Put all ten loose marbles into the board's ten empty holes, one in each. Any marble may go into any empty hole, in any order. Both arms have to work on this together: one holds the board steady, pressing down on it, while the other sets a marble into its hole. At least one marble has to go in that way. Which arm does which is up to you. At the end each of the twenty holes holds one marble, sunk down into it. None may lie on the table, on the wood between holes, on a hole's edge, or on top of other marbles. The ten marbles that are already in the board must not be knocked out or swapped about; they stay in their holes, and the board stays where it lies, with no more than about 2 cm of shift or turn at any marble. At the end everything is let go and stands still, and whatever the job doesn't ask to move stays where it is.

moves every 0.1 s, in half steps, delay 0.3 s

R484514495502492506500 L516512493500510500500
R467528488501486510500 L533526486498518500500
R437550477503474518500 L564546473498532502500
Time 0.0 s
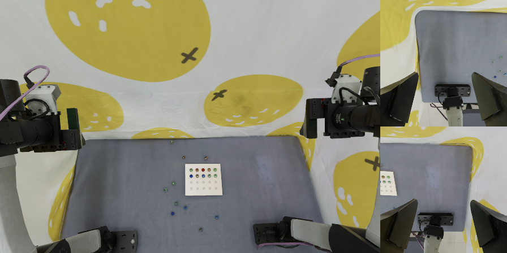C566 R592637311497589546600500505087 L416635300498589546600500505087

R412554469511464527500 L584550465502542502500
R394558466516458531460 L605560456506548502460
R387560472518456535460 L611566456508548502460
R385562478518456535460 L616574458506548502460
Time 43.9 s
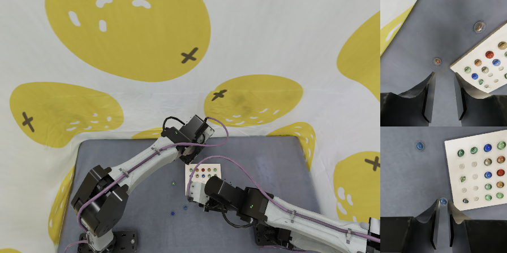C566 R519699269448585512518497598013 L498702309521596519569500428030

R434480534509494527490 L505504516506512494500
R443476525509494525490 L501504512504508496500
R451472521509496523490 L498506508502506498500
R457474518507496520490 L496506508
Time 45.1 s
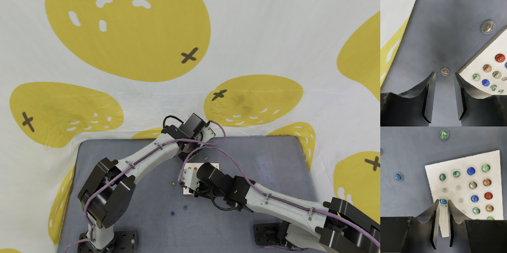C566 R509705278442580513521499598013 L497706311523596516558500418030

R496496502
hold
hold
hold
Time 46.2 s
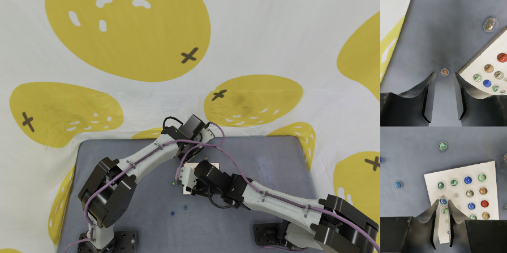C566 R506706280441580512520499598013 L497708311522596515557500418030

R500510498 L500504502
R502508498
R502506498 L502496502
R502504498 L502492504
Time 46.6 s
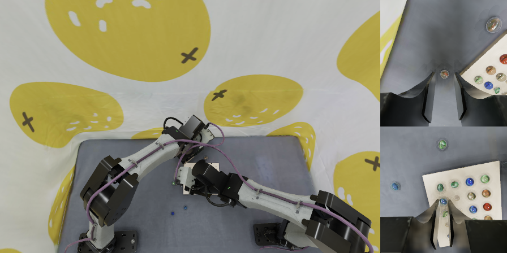C566 R506708280443581511520500598013 L496710310521597514557499418030

R502502498 L502492504
R502502498 L502492504
R502504498 L502492504
R502502498 L502492504
R502504498 L502494502
R502504498
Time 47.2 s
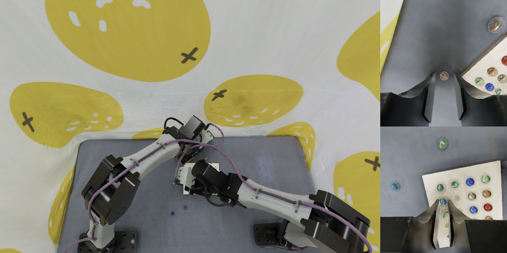C566 R506708280443581511520500598013 L496710310521597513557499418030

R502502498
R502502498
R502502498
R502502498
hold
R502502498
R502502498
R502502498
hold
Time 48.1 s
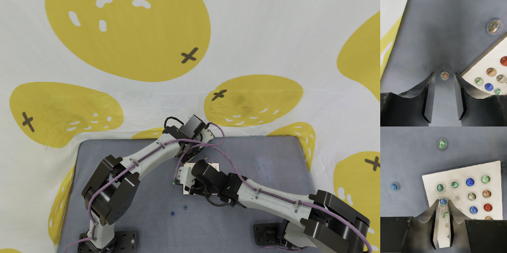C566 R506708280443581511520500598013 L497710311521597514558499418030

R504502498
R504502500
hold
R502502498
hold
R502502498
hold
R502502498500500498514 L500498502502500500478
R502502498500500498506 L500498502502500500478
L500498502502500500487
R504502500
R504502500
hold
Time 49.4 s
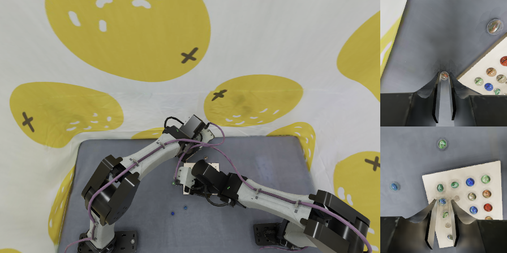C566 R506708280443581511520500598019 L497710311521597514558499418012

R504502500
R504490500502500502500
R504478500504502506500
R502456498506500508500 L500488498502502496490
R496432498507500510500 L500476498504502494490
R471422480505504510500 L500454496506502494490
R452426459504510506500 L500434496506500494490
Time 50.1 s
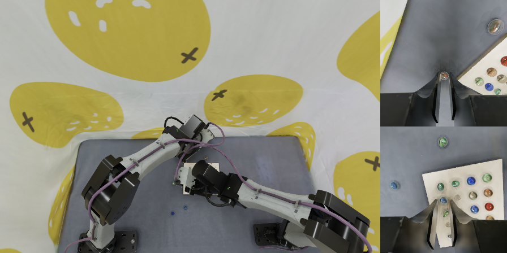C566 R507708279443582511520500598019 L497710311521597514558499418012

R431442440500518506512 L513432479504496496490
R427454438498528506512 L526436463500490498490
R429472444498536504507 L539450450498482498490
R427488448498540502500 L550460437498476498490
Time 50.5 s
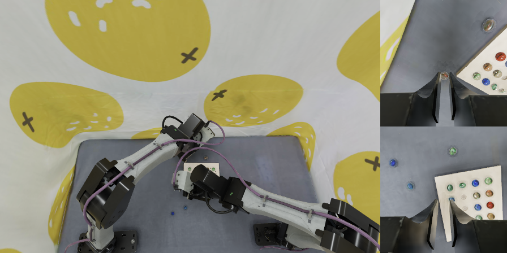C566 R501700272440579511518500598022 L497704311523596517559500419012

R429508450498540502500 L552472433498470498490
R433520452498538502500 L550478437500466496490
R449524475500532504500 L547486439500464496490
R458520494502528508500 L545490440500462496490
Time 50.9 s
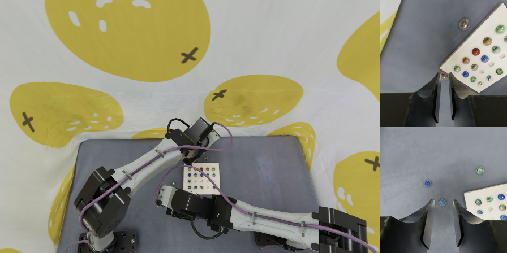C566 R490699259442580515527501596030 L504699302522596518565499424012

R467506510501522512500 L541504440498464498490
R467496514503516514500 L539514442498468498490
R471490512503512512500 L526526455498474500490
R477490511503510510500 L514540471498482502490
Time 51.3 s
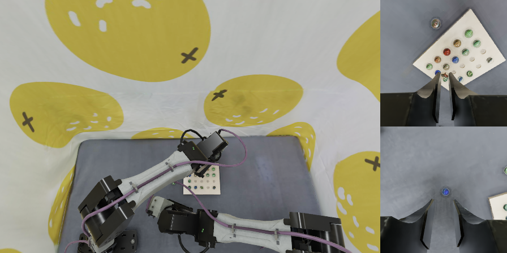C566 R487707254447582520537501593030 L513698293520596521576498434012

R481490511504508508500 L503544486500488504490
R481488509504508508500 L502542494500492502490
R481490509504506508500 L502536498
R481490509504506508500 L500534500
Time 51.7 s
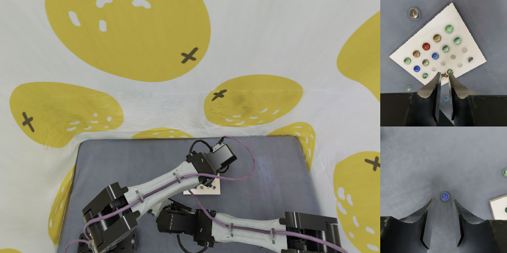C566 R485707255445581521538502592030 L516700287519596522581497442012

R484490507504506506500 L500530498
R488492505502504506500 L500530498
R490492503 L498530496
R492492500 L498530498
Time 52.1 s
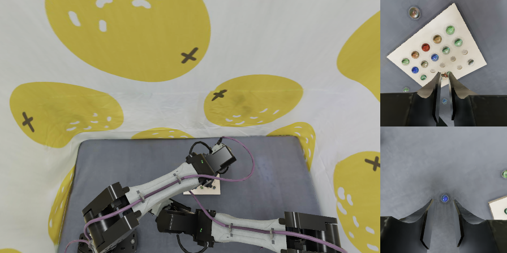C566 R484706256444580523540502592030 L516701287519595523582497443012

R494494500 L496526498
R496494500 L500516498
R498496500 L500506498
hold
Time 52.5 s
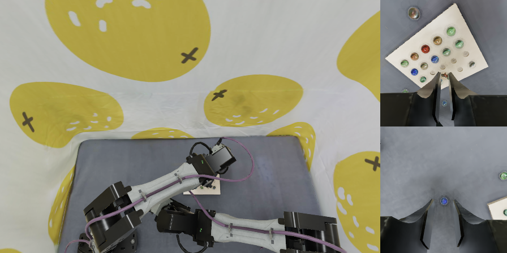C566 R483706256443579524541502591030 L516704287518596522583498444012

hold
hold
hold
hold
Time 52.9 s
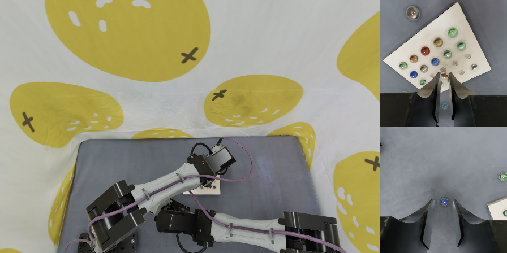C566 R483706256443579524541502591030 L516705287517596522583498444012

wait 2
R502504498500500498500 L498502498500500502490
R504510498500500496500 L496506498
R506516498500500494500 L496512496498500504490
R508524498498500492500 L494516496498500506490
R508528498499500490500 L496518498496500506504
R508528498499500490500 L494518498496500506500
R508522498498500492500 L496514498498500504490
R508518498500500494500 L498508500
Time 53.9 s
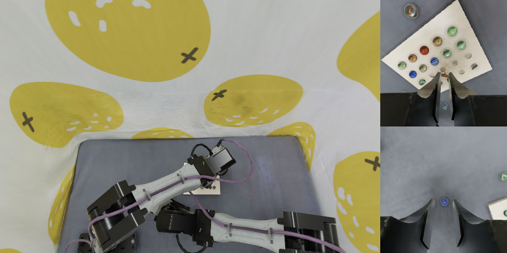C566 R483707256444580524541502591030 L516706286516596522583499444012

R506514498 L498506500
R506514498 L498506500
R506514498 L498506500
R506514498 L498506500
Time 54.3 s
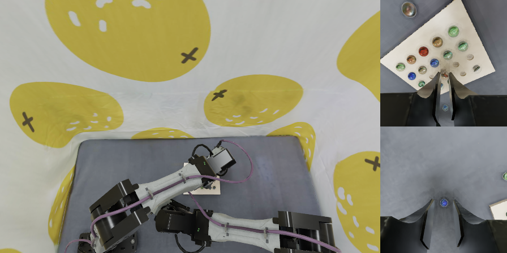C566 R483709256445580524541501591030 L515707286515597521583500444012

R506514498 L498506500
R506510498 L498506500
R504506498 L498504500
R504502500
R504502500
R504502500
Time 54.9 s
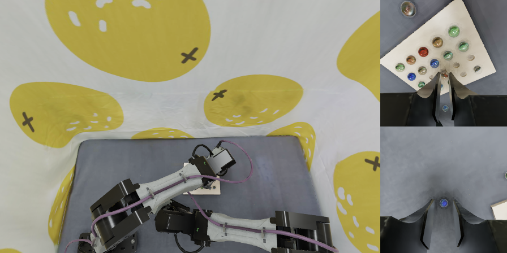C566 R484710256446581523541501591030 L515708286514597521583500444012

R504502500
R504502500
R504502500
R504502500
R504502500
R502502500
R504502500
R504502500
R502502500
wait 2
R502502498
R502502500
R502502500
hold
R502502498498500498478 L500500500500500502514
R502502500498500498478 L500500500500500502506
R502502500500500500487
R500500500500500500495
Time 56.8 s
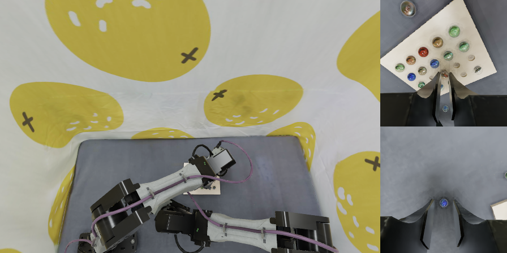C566 R484710256447581524541500591026 L515708286514597521583500444013

hold
hold
L502496500
L504484500500500496500
